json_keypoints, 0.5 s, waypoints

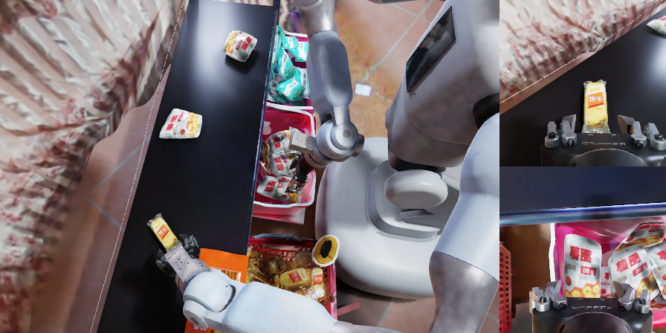R 307 49 -31, 30 -1 -95, -5 -100 0, 79. L 591 320 58, 52 -47 -72, -67 -74 0, 61. Camera 349 530 1002, 7 -44 -90, -99 -16 0
{"right": {"points": [271.4, 50.2, 83.2, 309.9, 98.1, -31.1, 305.0, -0.8, -31.3]}, "left": {"points": [528.9, 375.6, 144.0, 563.6, 289.4, 57.9, 618.0, 349.8, 57.8]}}

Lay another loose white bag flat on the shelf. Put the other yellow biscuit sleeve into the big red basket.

{"right": {"points": [267.4, 52.2, 77.0, 304.5, 99.6, -37.7, 300.4, 1.7, -37.7]}, "left": {"points": [535.1, 373.6, 145.2, 569.7, 286.9, 59.3, 625.1, 348.0, 59.5]}}
